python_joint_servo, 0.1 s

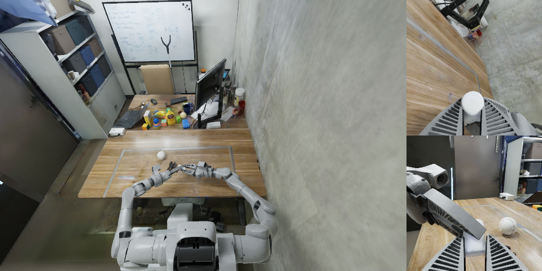R joints -16 -35 -54 -83 40 -2 35, 574 142 163, 29 93 -21, 95 -30 0, 31. L joints 51 34 -12 -98 -92 61 -3, 579 162 166, 64 -71 -30, -16 -50 85, 26. Camera -113 -42 1262, 68 2 -73, 0 -100 -3
right.servo_j([-0.286, -0.603, -0.939, -1.451, 0.698, -0.031, 0.612])
right.gripper.move(0.031)
left.servo_j([0.885, 0.588, -0.201, -1.704, -1.611, 1.058, -0.056])
left.gripper.move(0.026)

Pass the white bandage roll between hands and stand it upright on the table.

right.gripper.move(0.020)
left.servo_j([0.888, 0.587, -0.200, -1.711, -1.605, 1.055, -0.055])
left.gripper.move(0.019)
